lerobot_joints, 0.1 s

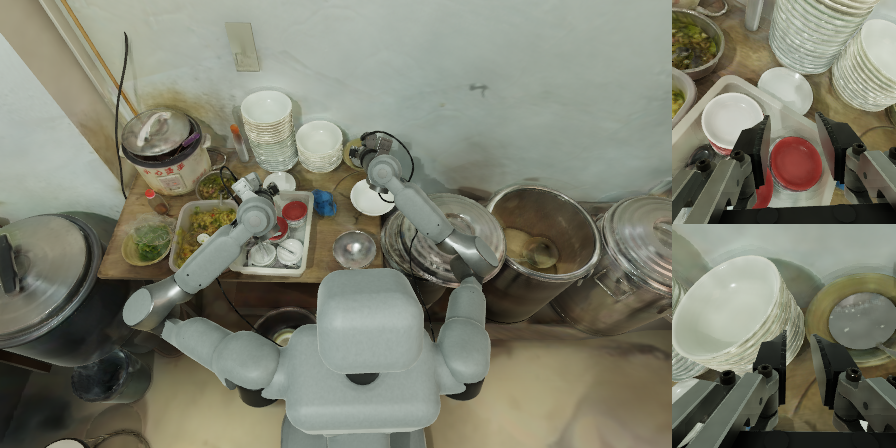R joints 4 68 -20 82 107 -29 59, 761 -32 215, 78 22 -58, 0 -93 -36, 20. L joints -2 -33 15 -121 -134 9 -87, 569 254 252, 75 7 -66, 39 -85 35, 33. Camera -144 43 1189, 52 0 -85, -3 -100 -1
{"right_j1.pos": 3.6, "right_j2.pos": 67.9, "right_j3.pos": -20.1, "right_j4.pos": 82.4, "right_j5.pos": 106.8, "right_j6.pos": -29.0, "right_j7.pos": 59.5, "right_grip.pos": 20, "left_j1.pos": -2.1, "left_j2.pos": -33.1, "left_j3.pos": 15.2, "left_j4.pos": -120.6, "left_j5.pos": -134.1, "left_j6.pos": 9.3, "left_j7.pos": -87.4, "left_grip.pos": 33}

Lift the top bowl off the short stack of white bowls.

{"right_j1.pos": 6.9, "right_j2.pos": 70.7, "right_j3.pos": -22.6, "right_j4.pos": 75.7, "right_j5.pos": 107.4, "right_j6.pos": -27.9, "right_j7.pos": 57.6, "right_grip.pos": 19, "left_j1.pos": -11.5, "left_j2.pos": -33.2, "left_j3.pos": 24.4, "left_j4.pos": -117.3, "left_j5.pos": -137.3, "left_j6.pos": 5.4, "left_j7.pos": -87.1, "left_grip.pos": 32}
